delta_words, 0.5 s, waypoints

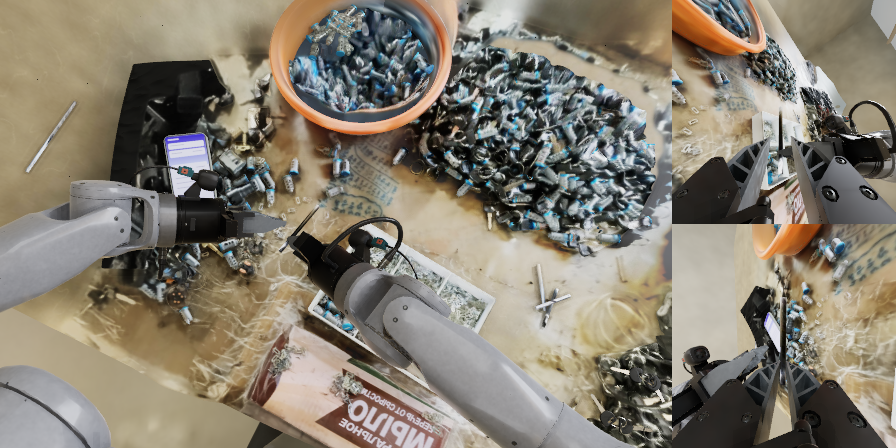R -67 807 228, -61 56 56, 48 82 -30, 5. L -91 793 249, 91 41 10, 41 -81 -43, 24. Camera 953, 0 95 30, 100 0 0

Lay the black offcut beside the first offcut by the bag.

R away 1 tipaway 0 close 5 L right 30 down 14 away 2 tipaway 0 close 3
